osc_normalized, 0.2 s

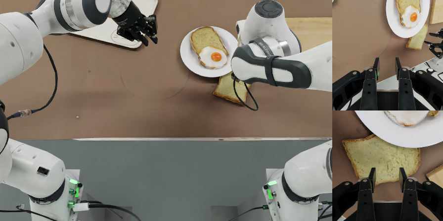R 357 -235 70, 2 1 -100, 80 -59 1, 40. L 398 71 212, -6 -48 -88, -6 -88 48, 31. Camera -211 16 1063, 40 1 -92, 0 -100 -1

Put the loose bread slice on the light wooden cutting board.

[0.001, 0.002, -0.020, 0.000, 0.000, 0.000, 0.09, -0.038, -0.104, -0.058, -0.026, 0.006, 0.003, 0.31]
